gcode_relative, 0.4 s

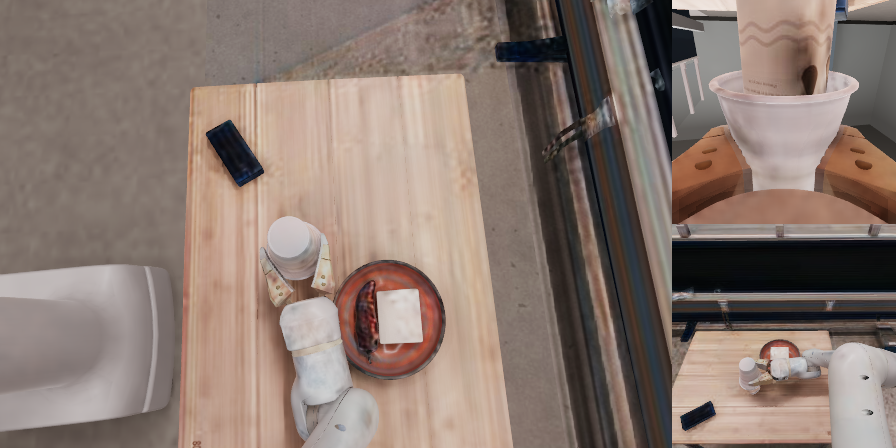R 535 103 145, -13 99 9, -99 -13 -1, 88. Camera 589 -23 810, 3 23 -97, 99 -10 0

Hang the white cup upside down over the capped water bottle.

G91 G1 X-0.6 Y0.8 Z-0.8 A0.0 B0.0 C0.0 S120.0
